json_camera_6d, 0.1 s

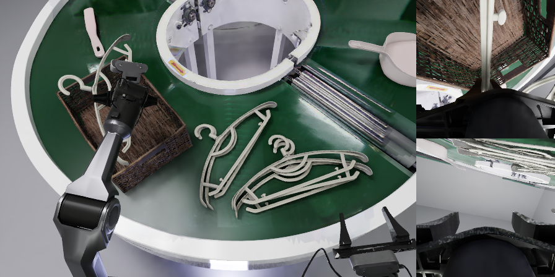R 350 176 692, -5 -83 55, -95 21 24, 85. L -220 -109 862, -33 -16 93, -94 -4 -34, 10. Camera 879, -7 -48 -87
{"right": {"position": [0.350, 0.176, 0.692], "rotation": [0.312, 0.511, 0.801, -0.949, 0.209, 0.236], "gripper": 0.085}, "left": {"position": [-0.220, -0.109, 0.862], "rotation": [-0.088, 0.987, 0.134, -0.940, -0.037, -0.339], "gripper": 0.010}}

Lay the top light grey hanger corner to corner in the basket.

{"right": {"position": [0.350, 0.176, 0.692], "rotation": [0.312, 0.511, 0.801, -0.949, 0.209, 0.236], "gripper": 0.085}, "left": {"position": [-0.244, -0.120, 0.853], "rotation": [-0.125, 0.977, 0.170, -0.911, -0.044, -0.411], "gripper": 0.000}}
